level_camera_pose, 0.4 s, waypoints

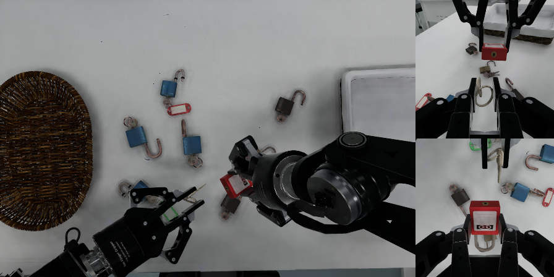R 43 579 -2, -34 94 0, -47 -17 86, 38. L -38 582 -32, 76 39 52, 50 14 -85, 22. Camera 703, -2 99 12, 100 2 0
R511645249466594500453483586038 L491646242576539552550514415022

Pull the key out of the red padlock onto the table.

R511644250466594500453482586000 L490665245567554550559501419000
